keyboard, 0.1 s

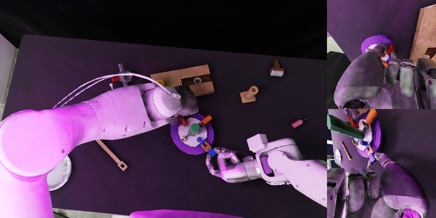R 153 887 92, -58 53 61, 75 7 65, 13, tips -43 -84 195, -41 -106 196, -24 -78 97, -4 -79 90, 16 -86 80. L 53 885 208, -15 99 -6, 75 16 64, 13, tips -40 89 191, -41 111 192, -24 82 99, -5 83 92, 16 87 82. Camera 953, 0 97 26, 100 0 0

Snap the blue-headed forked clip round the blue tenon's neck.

R> a1 x13 L> x13
